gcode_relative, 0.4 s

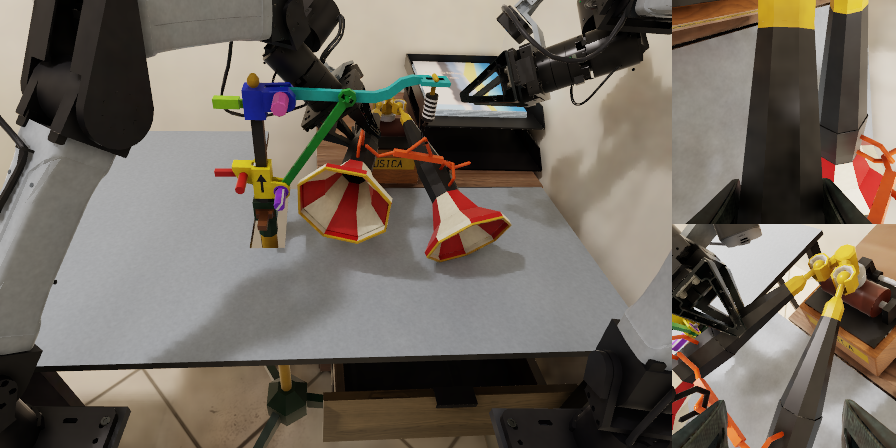R 406 -231 219, 34 78 -53, 71 -58 -40, 56. L 415 -71 142, 1 -68 -73, -19 -72 67, 39. Camera -166 -14 465, 75 -2 -66, -1 -100 3

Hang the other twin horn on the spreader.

T1 G91 G1 X0.0 Y0.0 Z0.0 A0.0 B0.0 C0.0 S56.7
T2 G91 G1 X-2.8 Y-6.5 Z-2.0 A0.8 B0.9 C0.3 S35.1
